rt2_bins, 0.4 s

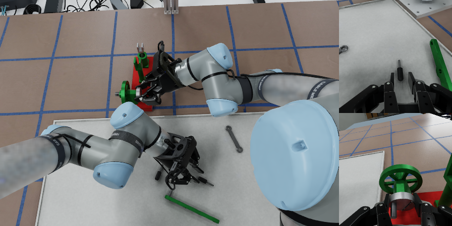R 574 117 68, -4 83 -55, 99 -5 -15, 47. L 301 -65 41, -37 -60 -71, -88 48 6, 29. Camera 176 -4 792, 41 2 -91, -2 -100 -4

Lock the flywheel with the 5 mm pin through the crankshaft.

0 128 128 128 128 128 128 237 127 125 125 128 128 128 170
